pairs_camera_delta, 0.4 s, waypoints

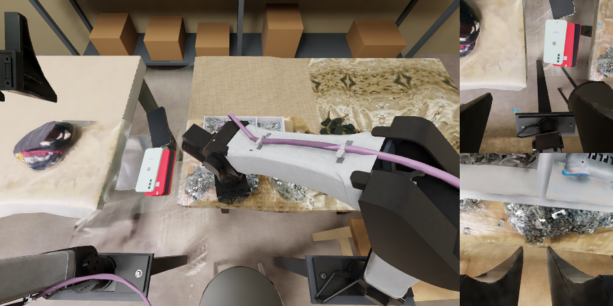R 8 123 549, 3 41 91, 99 -14 3, 25. L -337 -99 332, 3 -5 100, 100 2 -3, 87. Camera 571, -1 -43 -90

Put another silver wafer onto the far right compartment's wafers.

R: position x=+2 y=+6 z=+10 rotation rx=+0.1 ry=+0.0 rz=+0.0 grip=+1 | L: position x=+0 y=+0 z=+0
